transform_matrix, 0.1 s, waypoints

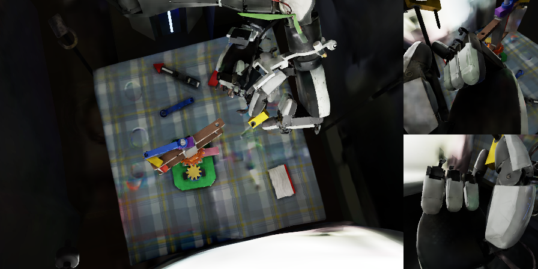R 498 103 282, -3 -53 -85, -80 -49 34, 14, tips 39 94 70, 40 53 76, 22 77 8, 37 76 -6, 51 75 -20. L 458 133 234, 90 41 -14, 29 -81 -51, 3, tips 44 -82 64, 42 -51 66, 27 -70 9, 41 -69 -5, 55 -66 -17. Camera 666 -52 1104, -19 5 -98, 23 97 0
right matrix: 0.597 -0.802 -0.033 0.498 -0.690 -0.492 -0.530 0.103 0.409 0.339 -0.847 0.282; gripper: 0.014; thumb: 0.039 0.094 0.070; index: 0.040 0.053 0.076; middle: 0.022 0.077 0.008; ring: 0.037 0.076 -0.006; little: 0.051 0.075 -0.020
left matrix: 0.319 0.287 0.903 0.458 -0.423 -0.809 0.407 0.133 0.848 -0.512 -0.137 0.234; gripper: 0.003; thumb: 0.044 -0.082 0.064; index: 0.042 -0.051 0.066; middle: 0.027 -0.070 0.009; ring: 0.041 -0.069 -0.005; little: 0.055 -0.066 -0.017

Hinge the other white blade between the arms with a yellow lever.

right matrix: 0.598 -0.801 -0.030 0.499 -0.689 -0.494 -0.530 0.104 0.410 0.338 -0.847 0.282; gripper: 0.000; thumb: 0.039 0.095 0.070; index: 0.040 0.052 0.076
left matrix: 0.322 0.285 0.903 0.458 -0.425 -0.808 0.407 0.133 0.846 -0.515 -0.139 0.234; gripper: 0.000; thumb: 0.044 -0.083 0.064; index: 0.042 -0.050 0.066
